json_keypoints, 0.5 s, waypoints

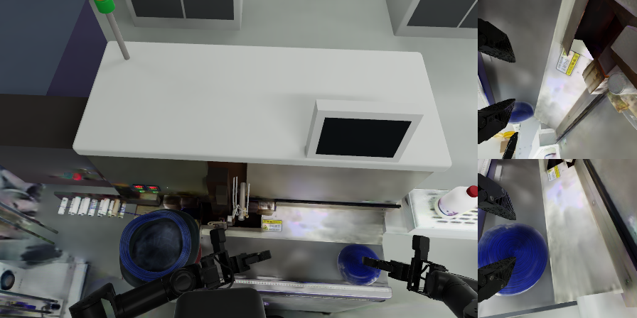R 300 -509 107, 42 44 -80, -7 -86 -50, 61. L 328 -134 128, 34 -73 -59, -4 -64 77, 61. Camera 75 -40 1342, 47 -1 -88, -2 -100 -1
{"right": {"points": [250.5, -561.7, 202.3, 303.1, -474.5, 127.0, 297.8, -544.4, 86.0]}, "left": {"points": [287.8, -46.2, 199.1, 326.8, -159.8, 159.1, 330.1, -108.3, 97.2]}}

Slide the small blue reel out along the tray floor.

{"right": {"points": [249.4, -589.0, 193.4, 301.4, -503.5, 116.1, 296.3, -572.7, 77.1]}, "left": {"points": [288.4, -65.4, 181.0, 327.6, -178.9, 141.0, 330.9, -127.6, 79.3]}}
